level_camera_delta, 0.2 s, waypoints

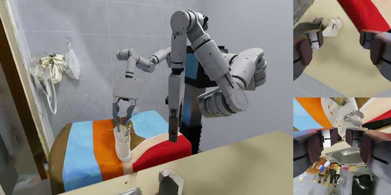R -156 443 756, -15 87 -46, 98 7 -20, 27. L 132 372 565, 5 100 6, 37 -7 93, 102. Camera 631, 0 34 94, 100 0 0

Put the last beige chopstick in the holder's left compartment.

R500500500500499500499 L502500497500500500499
